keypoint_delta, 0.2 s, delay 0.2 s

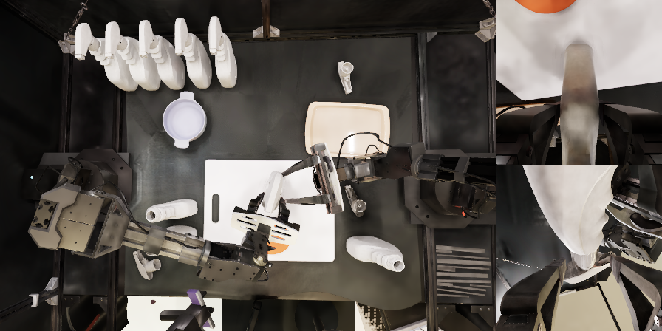R 36 646 -5, -96 -15 -23, 24 -2 -97, 47. L 6 759 -34, 14 84 52, -97 1 26, 38. Camera 856, -7 100 7, 100 7 0

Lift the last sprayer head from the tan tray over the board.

R514499504499504503502504494 L500500500537500490463500509
